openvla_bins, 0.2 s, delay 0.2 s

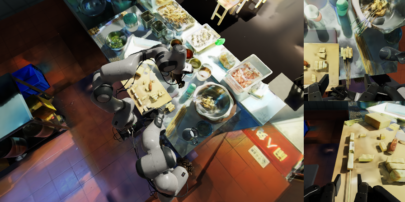R -61 78 1371, -42 -50 76, 85 -50 14, 36. L 189 -128 1069, 11 45 88, 55 71 -44, 72. Camera 1440, 0 -30 -95

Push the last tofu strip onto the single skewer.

129 128 124 128 128 128 103 128 128 128 128 128 128 207
